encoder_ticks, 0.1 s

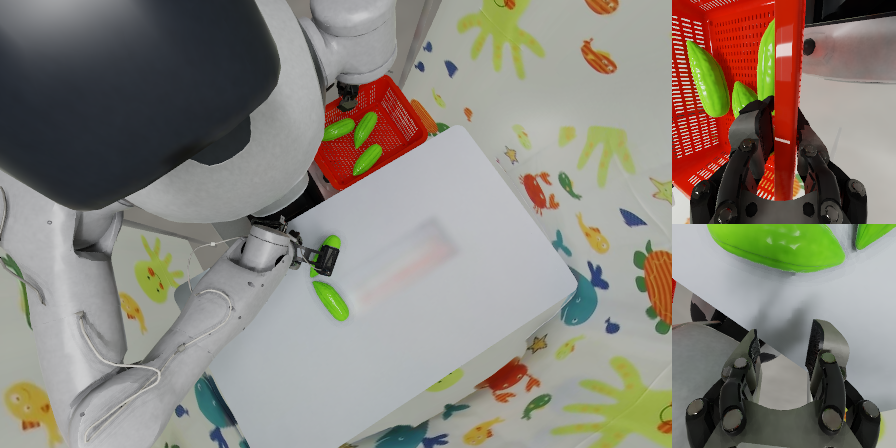R joints 9 -74 -42 -125 47 49 9, 167 -27 79, -2 17 -98, 62 -77 -15, 49. L joints 155 -73 -105 -72 157 24 51, -160 339 -47, 43 -46 -78, -88 -3 -47, 12. Camera 283 26 958, -13 8 -99, 54 84 0
2148,1208,1566,625,2586,2600,2147,49,3807,1217,849,1230,3833,2317,2626,12

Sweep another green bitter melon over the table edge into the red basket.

2146,1207,1565,628,2584,2600,2147,49,3807,1217,849,1230,3833,2317,2626,0
